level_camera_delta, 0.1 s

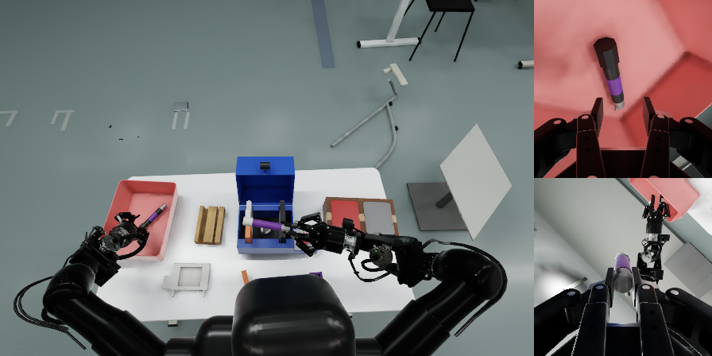R 54 846 304, -96 8 27, -15 68 -72, 21. L -489 1069 414, 2 77 64, -63 -48 61, 44. Camera 1157, -1 87 49, 100 1 0

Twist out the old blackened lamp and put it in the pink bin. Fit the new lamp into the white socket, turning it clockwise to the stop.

R500500500500500500479 L500500500500500500501
